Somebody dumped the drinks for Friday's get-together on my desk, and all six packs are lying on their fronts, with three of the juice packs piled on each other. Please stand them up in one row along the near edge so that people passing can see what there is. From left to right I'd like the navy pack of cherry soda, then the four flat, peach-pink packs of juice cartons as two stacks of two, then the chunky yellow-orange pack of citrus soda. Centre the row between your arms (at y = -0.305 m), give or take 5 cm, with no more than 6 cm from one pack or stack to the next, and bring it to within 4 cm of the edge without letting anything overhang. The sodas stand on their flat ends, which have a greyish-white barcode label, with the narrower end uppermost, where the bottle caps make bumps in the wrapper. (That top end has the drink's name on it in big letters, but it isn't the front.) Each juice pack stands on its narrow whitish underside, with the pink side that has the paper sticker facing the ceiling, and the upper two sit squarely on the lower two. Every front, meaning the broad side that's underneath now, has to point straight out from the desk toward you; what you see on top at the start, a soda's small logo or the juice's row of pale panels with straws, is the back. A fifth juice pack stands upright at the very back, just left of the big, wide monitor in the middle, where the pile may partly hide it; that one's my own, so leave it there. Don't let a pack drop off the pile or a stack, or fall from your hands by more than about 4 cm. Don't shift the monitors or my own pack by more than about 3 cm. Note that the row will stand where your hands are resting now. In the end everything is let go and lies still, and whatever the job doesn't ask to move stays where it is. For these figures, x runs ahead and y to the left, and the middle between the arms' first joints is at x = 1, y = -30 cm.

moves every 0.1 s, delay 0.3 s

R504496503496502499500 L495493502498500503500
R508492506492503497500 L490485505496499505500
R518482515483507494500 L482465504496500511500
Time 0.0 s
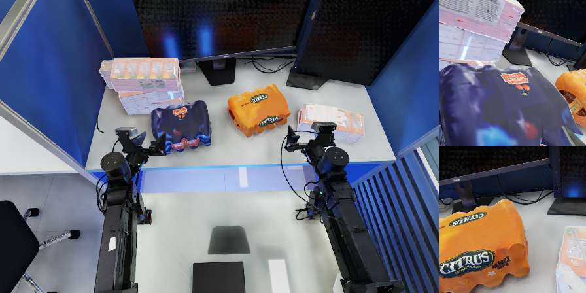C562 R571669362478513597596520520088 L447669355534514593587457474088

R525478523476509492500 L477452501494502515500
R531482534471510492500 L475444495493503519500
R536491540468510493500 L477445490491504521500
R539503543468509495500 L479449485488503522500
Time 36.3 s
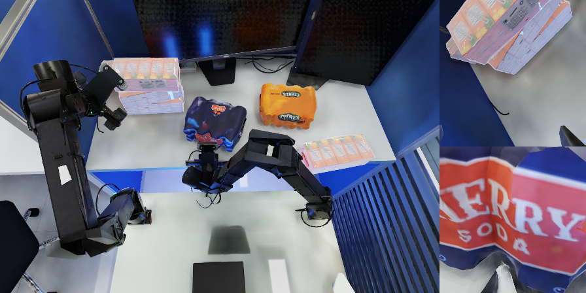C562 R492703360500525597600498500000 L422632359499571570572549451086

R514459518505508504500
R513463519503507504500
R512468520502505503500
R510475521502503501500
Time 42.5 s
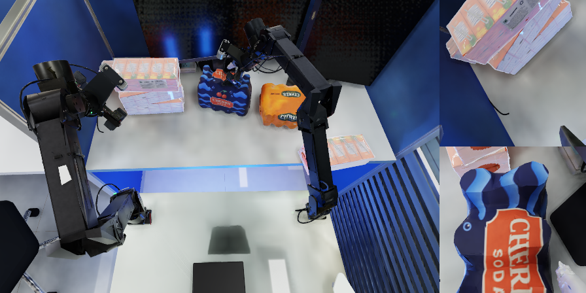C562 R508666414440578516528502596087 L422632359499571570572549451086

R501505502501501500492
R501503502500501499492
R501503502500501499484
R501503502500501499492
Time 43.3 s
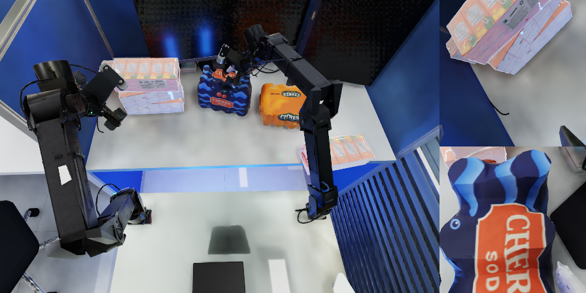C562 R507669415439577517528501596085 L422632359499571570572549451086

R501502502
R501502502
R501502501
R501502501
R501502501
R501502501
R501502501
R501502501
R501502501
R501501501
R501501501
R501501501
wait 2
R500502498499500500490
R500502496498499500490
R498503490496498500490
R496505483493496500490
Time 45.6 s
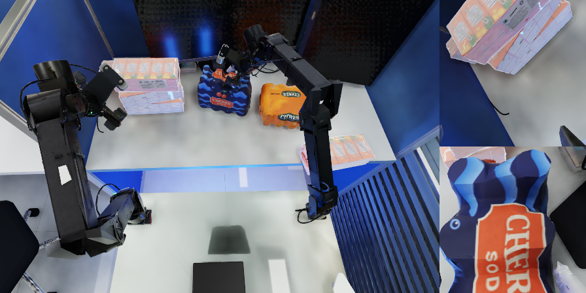C562 R507669415439577518529500596085 L422632359499571570572549451086

R489503458491482502490
R489503455491481502490
R489502452490480503490
R489502450489479503490
R489501449489478503490
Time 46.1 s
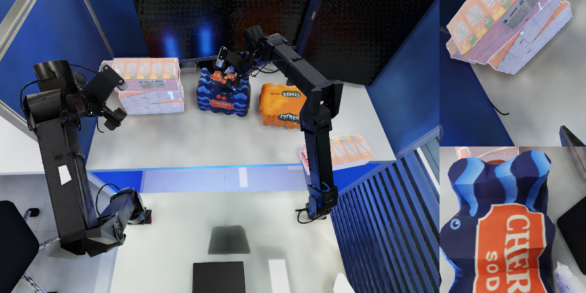C562 R506669411438577514520498598085 L422632359499571570572549451086

R489501450489479503490
R490500452488481503490
R491500457489483503490
R492500461489485503490
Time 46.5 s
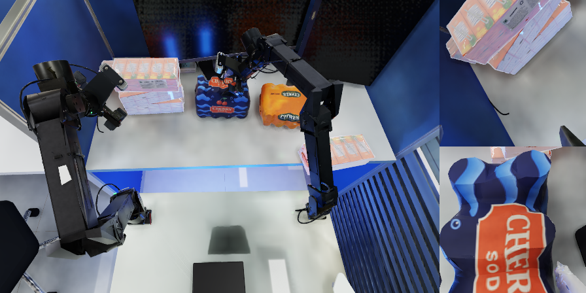C562 R505669405437577504503497600085 L422632359499571570572549451086

R496500472492489502490
R499501481494492502490
R501501486495494501490
R502501489497495501490
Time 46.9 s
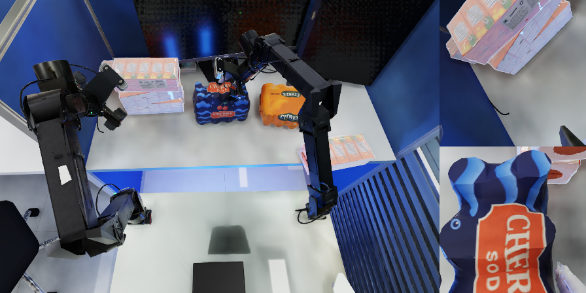C562 R504669400437578496491497600084 L422632359499571570572549451086

R502501488497495500490
R502501488497495500490
R502501487497495500490
R502501487497495500490
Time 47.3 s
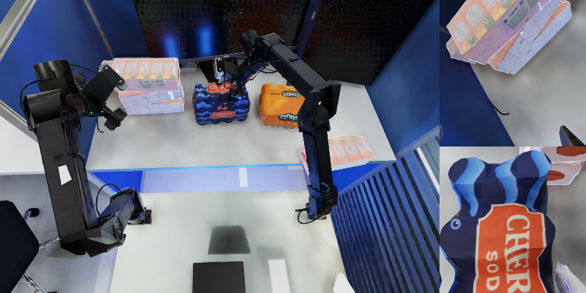C562 R504669399437577495490498599084 L422632359499571570572549451086

R502501487497495500490
R502501487497495500490
R502502488497496499490
R502502489497496499490
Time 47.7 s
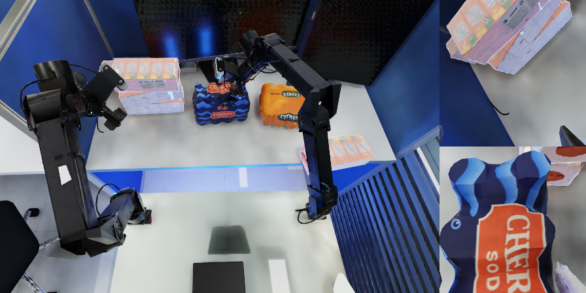C562 R504669399436577495490497599084 L422632359499571570572549451086

R502501489497496500490
R502501490497497499490
R502502491497498499490
R502502492496498499490
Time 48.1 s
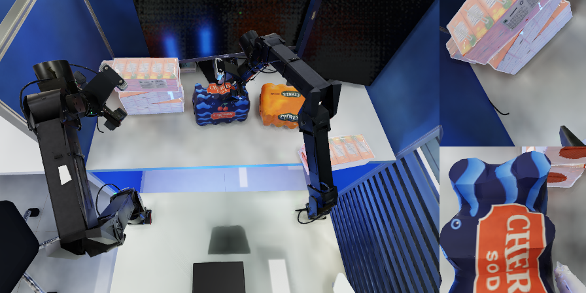C562 R504669399436577494488497599084 L422632359499571570572549451086

R502502493496499499490
R502502493496499499490
R502502494497500499490
R502501494497500499490
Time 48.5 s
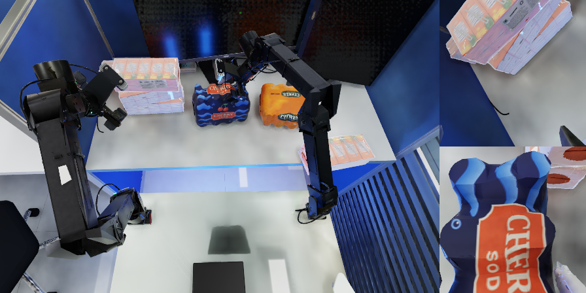C562 R504669398436577493486497599084 L422632359499571570572549451086

R501502495497500499490
R501501496497501499490
R501501496497501499490
R501501496497501499490
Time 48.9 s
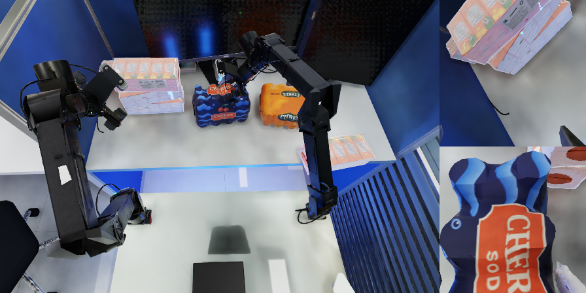C562 R504669398437577493485497599084 L422632359499571570572549451086

R501501496
R501501496
R501501496
R501501496
R501501496
R501501496
R501501496
R501501497497500500514
R501501499497500500505
R501500500
R499498500497501501500
R499498500498501501500
R499498501
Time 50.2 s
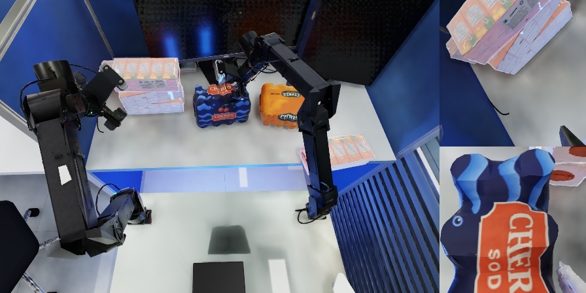C562 R505669398438578492484498599088 L422632359499571570572549451086

R499498501
R499498501498502502500
R499498501498502502500
R499498501
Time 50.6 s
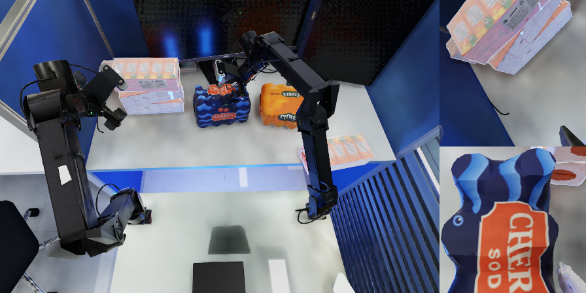C562 R505669398438578491484499599088 L422632359499571570572549451086

R499498501
hold
hold
hold
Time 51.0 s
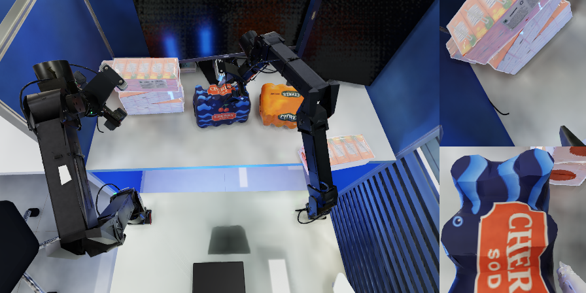C562 R505669398438578490485500599088 L422632359499571570572549451086

R499494500
R499489500
R503477498500501502500
R507466497499502503500
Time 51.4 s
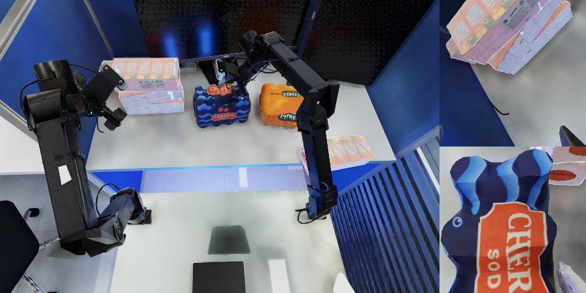C562 R505669398437577490485501599088 L422632359499571570572549451086

R523460493496506507500
R537460490493510510500
R551464489492515510500
R555467484491518510500
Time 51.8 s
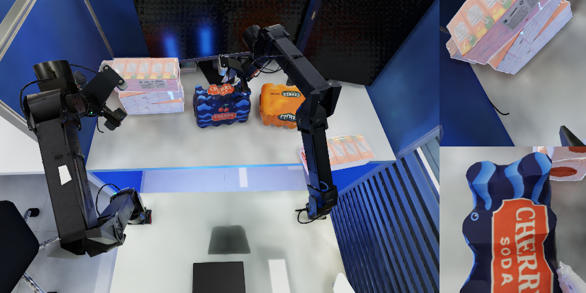C562 R509663395438578487489508599088 L422632359499571570572549451086

R555476480491520509500
R556482479492522508500
R556490478493524506500
R557495477493525505500
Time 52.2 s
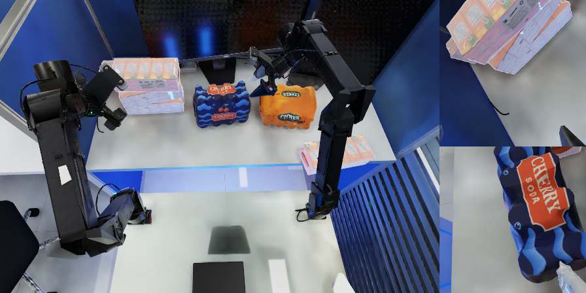C562 R531653388430571488511527596088 L422632359499571570572549451086

R557500477494527504500
R557503477494529503500
R557505477494532503500
R557507477495534503500
